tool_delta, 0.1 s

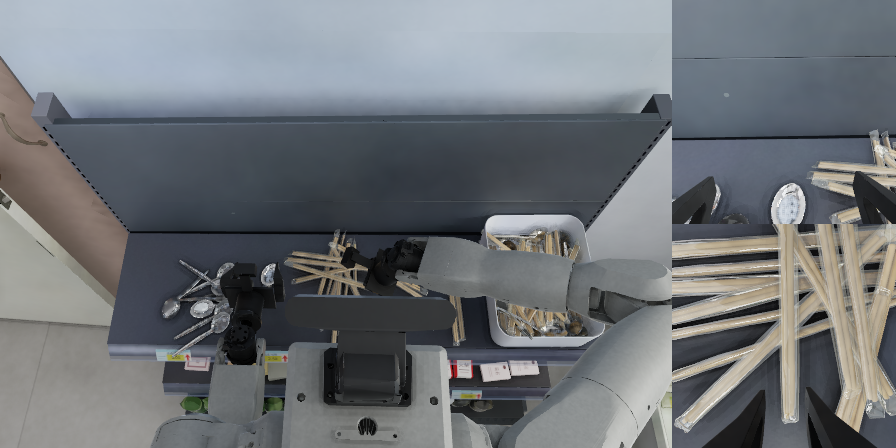R 56 1273 505, -34 93 12, 33 0 94, 25. L -203 1179 507, 4 32 95, 100 -2 -4, 89. Camera 1330, -2 89 46, 100 2 0

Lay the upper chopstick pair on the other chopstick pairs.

R503501505499501499501
